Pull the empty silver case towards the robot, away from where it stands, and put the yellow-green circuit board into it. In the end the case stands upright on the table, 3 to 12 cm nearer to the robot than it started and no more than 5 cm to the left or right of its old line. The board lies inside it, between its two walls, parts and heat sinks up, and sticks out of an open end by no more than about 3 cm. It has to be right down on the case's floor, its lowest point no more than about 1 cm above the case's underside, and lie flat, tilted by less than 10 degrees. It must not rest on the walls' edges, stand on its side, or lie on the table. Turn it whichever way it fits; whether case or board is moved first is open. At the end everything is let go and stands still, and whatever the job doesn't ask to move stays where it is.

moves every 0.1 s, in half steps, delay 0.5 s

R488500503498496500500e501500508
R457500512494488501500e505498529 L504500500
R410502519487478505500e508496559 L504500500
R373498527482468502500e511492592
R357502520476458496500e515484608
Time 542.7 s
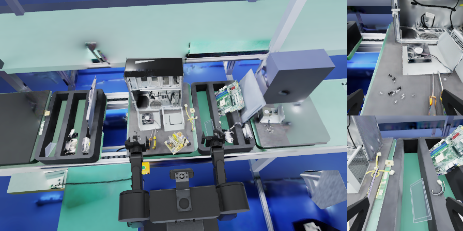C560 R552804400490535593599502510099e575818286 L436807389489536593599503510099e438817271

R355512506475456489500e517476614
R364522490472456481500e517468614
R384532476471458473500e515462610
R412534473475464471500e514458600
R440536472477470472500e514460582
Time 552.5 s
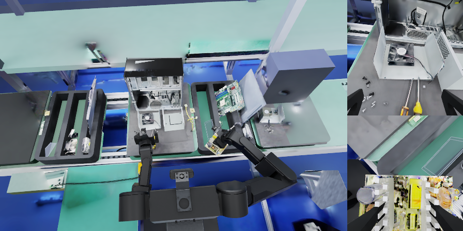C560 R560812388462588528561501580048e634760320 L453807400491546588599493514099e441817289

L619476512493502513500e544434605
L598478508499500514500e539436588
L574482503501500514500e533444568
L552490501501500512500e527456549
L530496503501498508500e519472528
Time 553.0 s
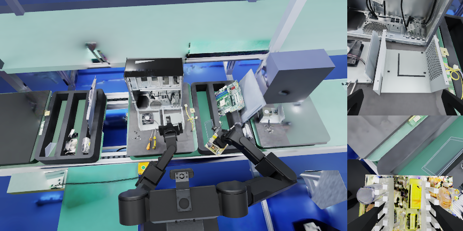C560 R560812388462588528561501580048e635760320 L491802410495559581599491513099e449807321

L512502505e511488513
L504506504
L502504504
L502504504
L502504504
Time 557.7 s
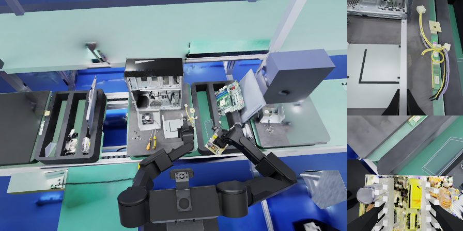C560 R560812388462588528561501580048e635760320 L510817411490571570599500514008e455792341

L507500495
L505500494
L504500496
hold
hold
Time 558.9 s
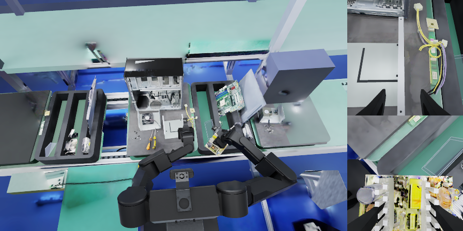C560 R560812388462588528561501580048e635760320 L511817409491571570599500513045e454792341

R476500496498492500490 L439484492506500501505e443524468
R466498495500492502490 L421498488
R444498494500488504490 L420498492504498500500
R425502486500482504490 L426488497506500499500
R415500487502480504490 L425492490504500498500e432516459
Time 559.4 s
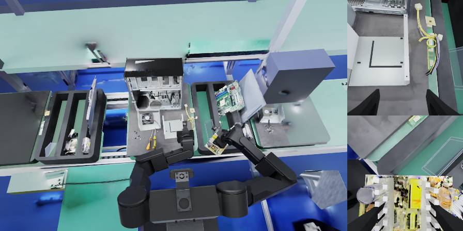C560 R560812387462588528560501580048e634761321 L510808400492570571599500511060e449788344

R441500490500486502490 L446494495e457518464
R444498492500486502490 L448496493502498498506
R439500492500484502490 L438488498506500499506
R421500490500480504490 L414492495
R439500490500484504490 L438498496502496500500
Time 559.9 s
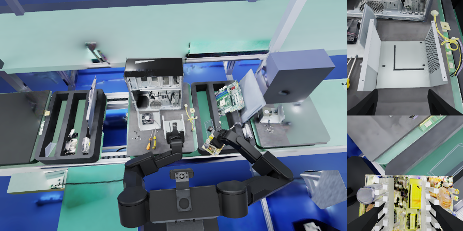C560 R553812386461589524554501584048e632763324 L493807397492567573599501511063e434791338

R444500492500486502490 L450492495504498498500
R440502492500486500490 L444490494506502499500
R420500492502482502490 L416494492
R439500492500486504490 L436496496
R446502495500486502490 L448490497504498498507
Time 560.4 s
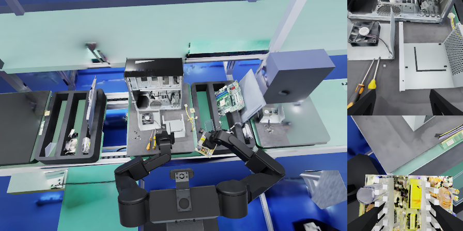C560 R540812383458589519543501590048e625768330 L477807395491566575599501511068e420793329

R444504496500484500490 L444490496506502497507
R426502497500482502490 L415496489506498501505
R440502494498488502490 L434496493504496502500
R446506495498488500490e464500537 L446492495
R444510496500486500490e460496540 L444488496504500498500
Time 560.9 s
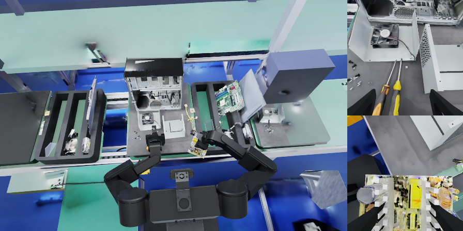C560 R529811381456588515533501594048e619772336 L464806394492563577599501510070e408791321

R428508497500482500490 L412490493508496501500
R442504494498486502490 L436496494
R442518494498486502490 L454494495502496502505
R438534498500484500490 L466488501504500500505
R436534498498486500490 L462494498
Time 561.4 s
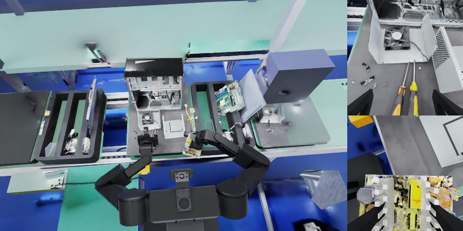C560 R519812380455589510523500597048e612774342 L451805392494561579600500508075e398788311

R437526492498486500490 L470496499
R448524497500488500490 L492496501
R452522501500490500490 L496496502
R456520498500490498490 L496496502
R462516496500492500490 L496496502
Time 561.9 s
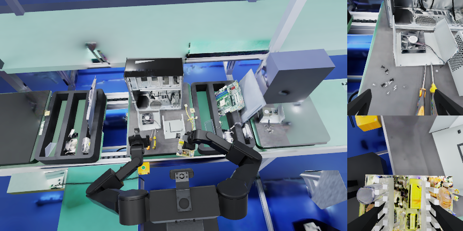C560 R506816379453588504510501599048e603776349 L439805391492558581600500509079e391785302

R470508499 L496496502
R474506497498494500490 L496498502
R472508495500494500490
R468508497500494500490
R469508493500492500490
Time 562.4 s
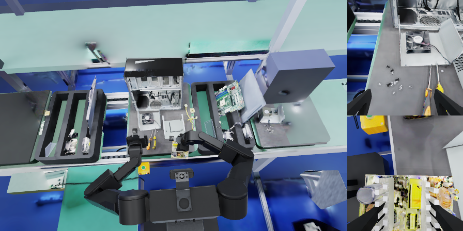C560 R498821378453588500502501600048e594778352 L437805391491558581599501510079e389784301

R470508495500494500490
R472506497
R476502498
R478500496
R482498496
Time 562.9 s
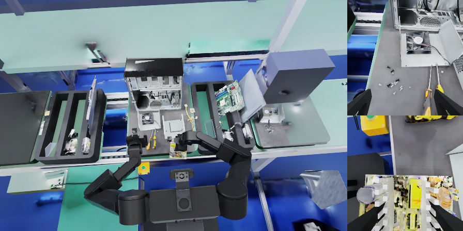C560 R495823378453588499499501600048e591779353 L436804391491558581599500510079e389784301

R482498496
R482498496
R484498496
R492500499
hold
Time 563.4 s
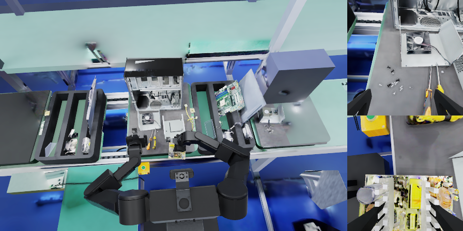C560 R493825378453588498498501600048e589779354 L436804391491558581599500510079e389784301

hold
hold
hold
R497498506500496500490
R497498514500492500490
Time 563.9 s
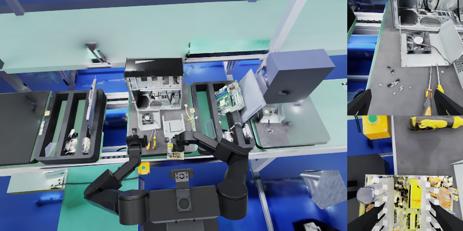C560 R491824378453588498497501600048e588779355 L436804391491558581599500510079e389784301

R495496532500490500490
R494496542498490500490
R494498556498492500490
R496502564498492500490
R497504572498494498490
R498506580498498498490
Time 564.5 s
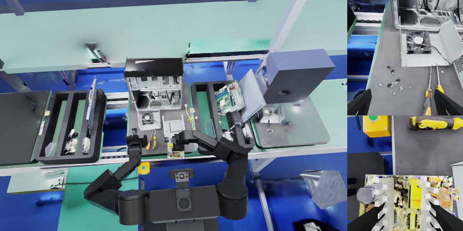C560 R491824379453588496492500600048e586777357 L436804391491558581599500510079e389784301

R501504554
R503506553498506496490
R501510548
R496506556
R497500548
